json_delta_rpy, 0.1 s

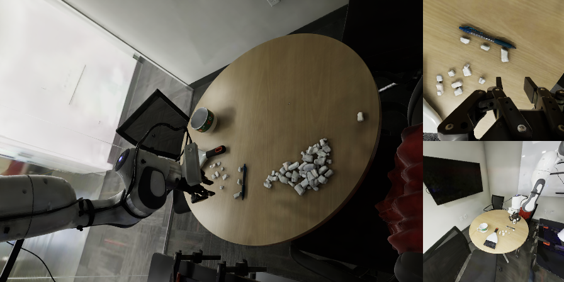R 448 -20 144, 0 0 -100, -94 -35 0, 38. Camera 291 -615 741, 37 67 -64, 12 -72 -68

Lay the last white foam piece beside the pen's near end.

{"arm": {"position": {"x": 0.3, "y": -0.1, "z": 0.1}}}
